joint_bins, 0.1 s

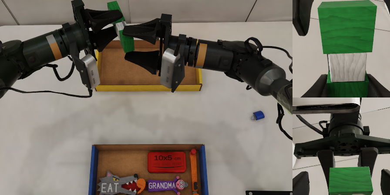R joints 23 100 -65 -73 -62 -26, 337 33 335, 19 98 -3, 18 -1 98, 67. L joints -9 97 -62 76 -55 22, 396 68 328, 48 -87 -9, -17 1 -98, 35. Camera -9 -11 857, 40 2 -92, 0 -100 -2

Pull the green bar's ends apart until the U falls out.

128 128 128 128 128 128 173 128 128 128 128 128 128 0
